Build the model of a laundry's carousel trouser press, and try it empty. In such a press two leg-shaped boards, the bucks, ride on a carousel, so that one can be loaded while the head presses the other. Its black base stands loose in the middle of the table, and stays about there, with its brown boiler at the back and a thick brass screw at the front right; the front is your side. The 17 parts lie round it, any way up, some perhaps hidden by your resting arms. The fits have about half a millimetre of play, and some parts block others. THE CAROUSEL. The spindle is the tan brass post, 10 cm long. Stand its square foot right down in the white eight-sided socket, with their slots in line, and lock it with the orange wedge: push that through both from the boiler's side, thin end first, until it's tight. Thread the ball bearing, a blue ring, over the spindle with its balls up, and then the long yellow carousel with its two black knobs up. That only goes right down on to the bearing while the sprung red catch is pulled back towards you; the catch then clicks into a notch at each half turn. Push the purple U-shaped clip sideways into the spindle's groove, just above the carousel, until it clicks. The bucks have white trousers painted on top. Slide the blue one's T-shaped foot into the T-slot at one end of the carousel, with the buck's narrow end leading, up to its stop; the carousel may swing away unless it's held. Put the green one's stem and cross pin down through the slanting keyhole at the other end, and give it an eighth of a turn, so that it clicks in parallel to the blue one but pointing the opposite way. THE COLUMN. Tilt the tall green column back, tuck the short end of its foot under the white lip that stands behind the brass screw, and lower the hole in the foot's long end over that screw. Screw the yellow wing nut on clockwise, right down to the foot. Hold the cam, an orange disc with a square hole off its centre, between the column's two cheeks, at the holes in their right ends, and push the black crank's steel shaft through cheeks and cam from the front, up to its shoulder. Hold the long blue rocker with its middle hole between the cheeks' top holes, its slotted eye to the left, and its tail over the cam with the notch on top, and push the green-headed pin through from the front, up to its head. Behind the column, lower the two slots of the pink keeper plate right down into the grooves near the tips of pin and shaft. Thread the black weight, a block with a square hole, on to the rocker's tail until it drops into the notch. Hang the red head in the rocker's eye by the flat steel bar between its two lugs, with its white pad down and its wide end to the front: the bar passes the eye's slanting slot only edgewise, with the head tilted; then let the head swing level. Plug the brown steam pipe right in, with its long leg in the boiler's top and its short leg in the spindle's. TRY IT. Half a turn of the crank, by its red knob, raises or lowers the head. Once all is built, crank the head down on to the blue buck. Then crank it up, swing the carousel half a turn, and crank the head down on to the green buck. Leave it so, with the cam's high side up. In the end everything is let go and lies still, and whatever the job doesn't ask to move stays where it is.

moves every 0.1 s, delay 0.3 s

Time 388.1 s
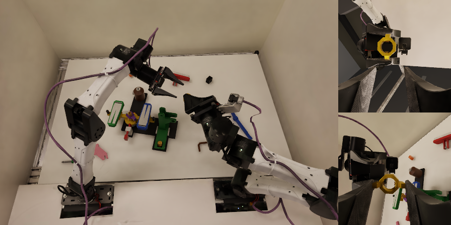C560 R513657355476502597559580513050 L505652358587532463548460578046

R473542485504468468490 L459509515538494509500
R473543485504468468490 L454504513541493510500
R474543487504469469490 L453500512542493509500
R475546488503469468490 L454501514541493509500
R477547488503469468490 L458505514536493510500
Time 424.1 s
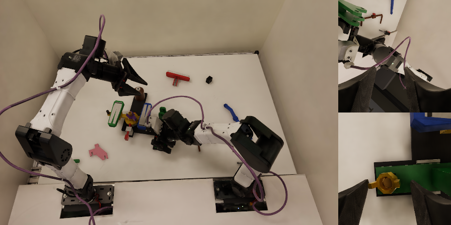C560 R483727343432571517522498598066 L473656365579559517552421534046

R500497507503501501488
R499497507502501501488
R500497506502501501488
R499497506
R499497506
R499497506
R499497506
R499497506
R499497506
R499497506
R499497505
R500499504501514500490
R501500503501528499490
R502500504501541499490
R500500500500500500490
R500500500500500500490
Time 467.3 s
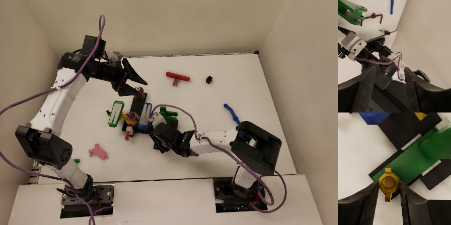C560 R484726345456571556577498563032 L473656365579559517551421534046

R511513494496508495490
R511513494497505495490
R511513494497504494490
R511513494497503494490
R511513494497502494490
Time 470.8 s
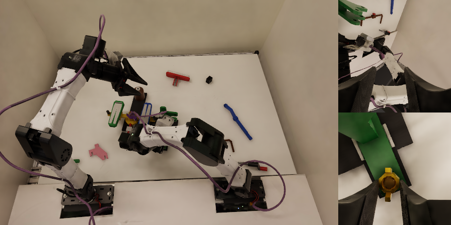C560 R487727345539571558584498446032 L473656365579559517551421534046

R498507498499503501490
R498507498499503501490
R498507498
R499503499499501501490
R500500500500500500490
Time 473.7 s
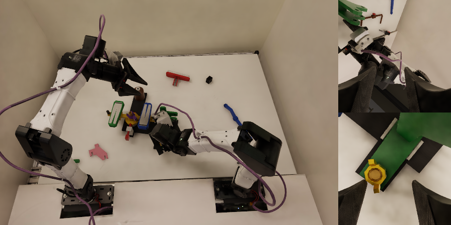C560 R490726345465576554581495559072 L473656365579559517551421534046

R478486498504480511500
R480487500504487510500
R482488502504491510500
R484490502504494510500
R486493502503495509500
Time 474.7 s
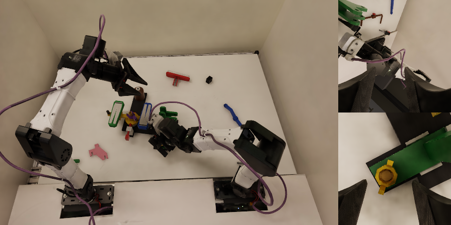C560 R486727344448575541558496581072 L473656365579559517551421534046

R488492503502497507500
R488492503502497507500
R489493502502497507500
R491494502502498506500
R493495502501499504500
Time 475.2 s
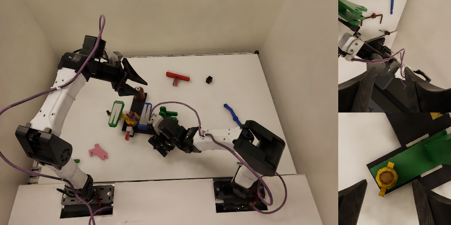C560 R485727344446574541557497582072 L473656365579559517551421534046

R495495502
R497496502
R499497501
R499498501
R499498501
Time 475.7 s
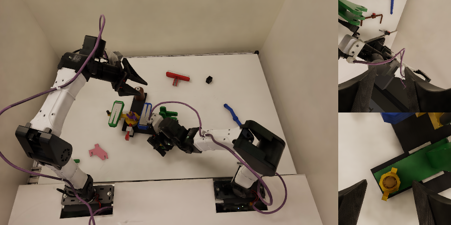C560 R484726344442571541556499583072 L473656365579559517551421534046

R499498501
R499498501
R499498501
R499498501
R499498501
R499498501
R499498501
R499498501
R499498501
R499498500
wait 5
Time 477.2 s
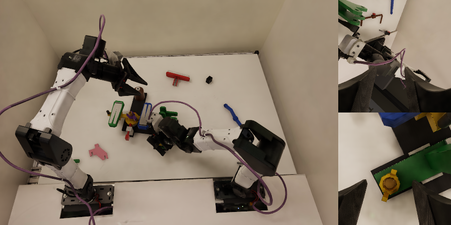C560 R483726345442571541556499583072 L473656365579559517551421534046

hold
R499499500501499500462
R499499500501500501462
R499499500500500501473
hold
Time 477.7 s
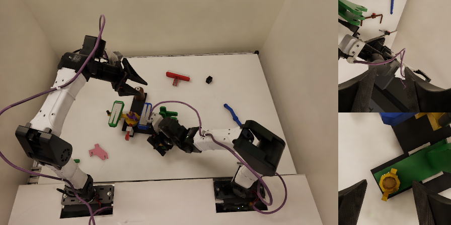C560 R483726345442571541556499583062 L473656365579559517551421534046

hold
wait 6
R499499500501506500508
R499499500500512500508
R500499500500518501506
R500499502500522501500
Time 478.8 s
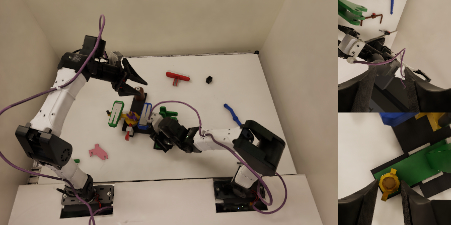C560 R483726345442571541557499582036 L473656365579559517551421534046

R502499504500524500500
R503499506500526500500
R505502504500520498500
R507507502499514497500
R508509501499508496500
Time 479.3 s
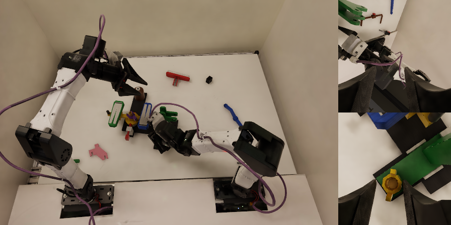C560 R482724345449568552572501569042 L473656365579559517551421534046

R507509501499505496500
R506509500499504495500
R506509500499503495500
R505508500500502495500
R504505499500501497500
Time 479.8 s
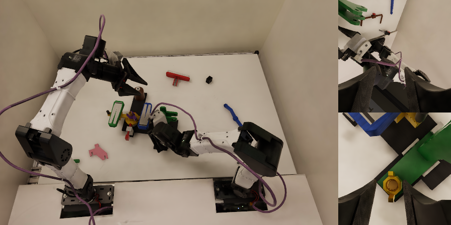C560 R483723346454568557579502561042 L473656365579559517551421534046

R502502499
hold
hold
hold
R499499500500500500474
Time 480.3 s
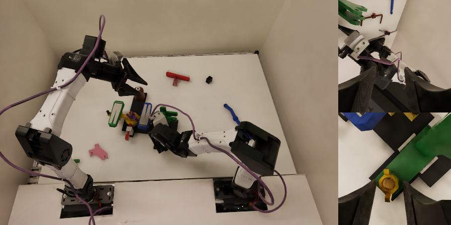C560 R484725346458570558580499560042 L473656365579559517551422534046

R499499500500500500474
R499499500500500500481
R500500500500500500485
R500500501500500500485
R500500500500500500485
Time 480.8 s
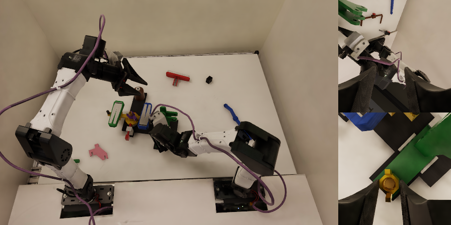C560 R484725346458570558580499560032 L473656365579559517551422534046

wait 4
R503504498499501498490
R506508497498503497490
R508510495497504496490
R509512494497504495490
R511514493497504495490
R511513494497509495490
R511513494496515495490
R511513495496520495490
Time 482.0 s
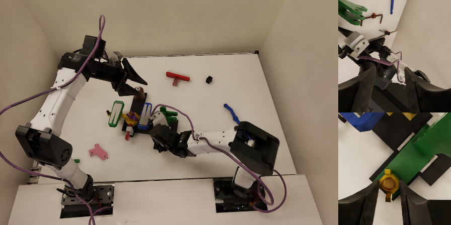C560 R484725346461570559582499557032 L473656365579559517551422534046

R511513495496523496490
R511512495497525497490
R510512495497526498490
R510511495497527499490
R510511495497527500490
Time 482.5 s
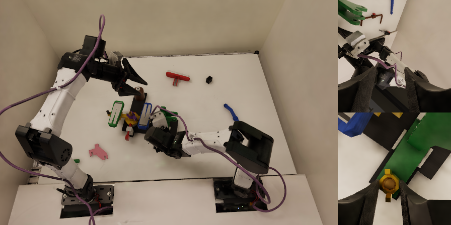C560 R485725346475571566592497539032 L473656365579559517551422534046

R509511495497528501490
R509511495497528501490
R509510495497529501490
R508510495497529502490
R508510494498529502490
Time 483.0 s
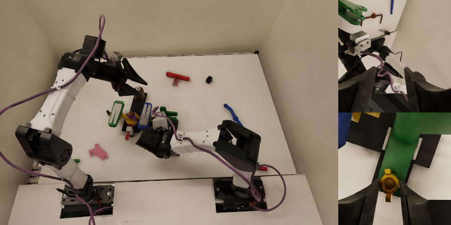C560 R485725346496571570599495510032 L473656365579559517551422534046

R507510494498529502490
R507509495499529502490
R507509496499530502490
R507509496499530503490
R507509496499531504490
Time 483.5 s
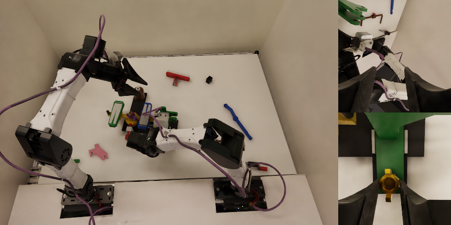C560 R487726346518571568598495479032 L473656365579559517551422534046

R506509496500531504490
R505508496500531504490
R504508495499523504490
R503508495498516504490
R502508495498510505490
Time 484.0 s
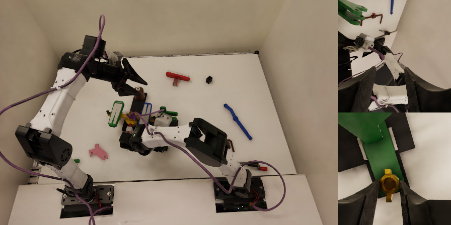C560 R488726346539569561587495451032 L473656365579559517551422534046

R501508496497507504490
R501508496497505503490
R501508496497504502490
R501508496497503502490
R501508497497502501490
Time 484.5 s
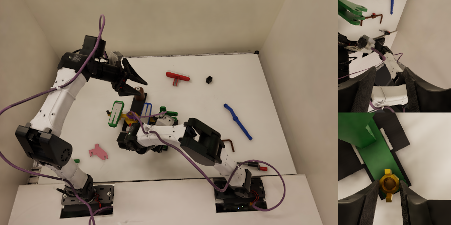C560 R488726345543569558581498442032 L473656365579559517551422534046

R501507497497502500490
R501507497497502500490
R501507497497502500537
R501508496497501500537
R502506497498500499531
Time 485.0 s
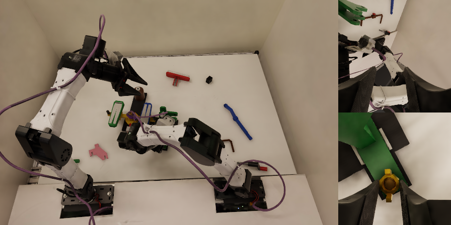C560 R488726345543570557580499440032 L473656365579559517551422534046

R506499499
R507498500500499497500
R507498499500499497500
R507498500500499497500
R507498500500499497500
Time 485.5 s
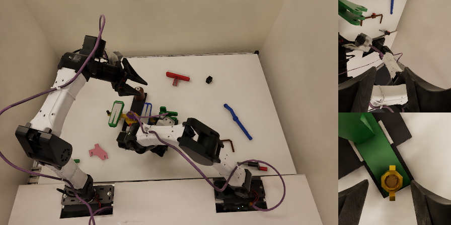C560 R486728344542573554579500439068 L473656365579559517551422534046

R507498499499499497500
R507498499500499497500
R507498499500499497500
R507498500500499497500
R507498500500499497500
R507498499500499497500
R507498499499499497500
R507491501501498497500
R506484501503498497500
R505479502503486497500
R504473503503475497500
R504472505504462497500
R502471506506453497500
R498474509507447498500
R493479511508444498500
R490482512509443498500
R487485510508442499500
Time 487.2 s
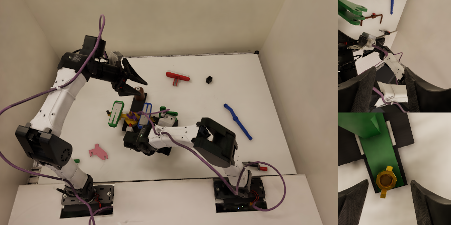C560 R488725344520575563595500470068 L473656365579559517551422534046

R487485510508443499500
R487484508508443500500
R486484506508445501500
R488486503508447501500
R489488501508454502500
